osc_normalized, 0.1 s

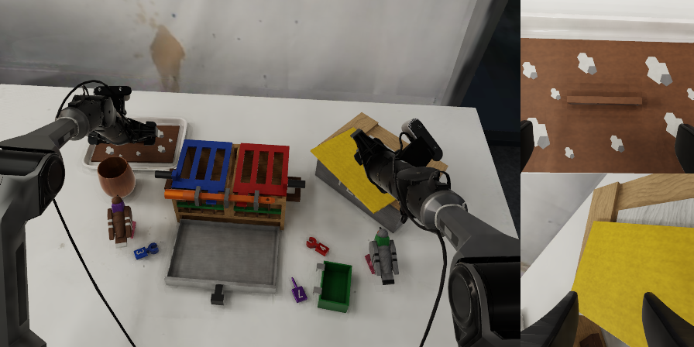R 432 -236 175, 79 14 -59, -36 -67 -65, 44. L 559 298 57, 50 2 -86, 5 -100 1, 99. Camera -152 -69 821, 63 5 -77, 8 -100 0

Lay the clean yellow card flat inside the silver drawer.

[-0.026, 0.001, -0.003, 0.051, -0.002, -0.086, 0.12, 0.000, 0.000, 0.000, 0.000, 0.000, 0.000, -1.00]
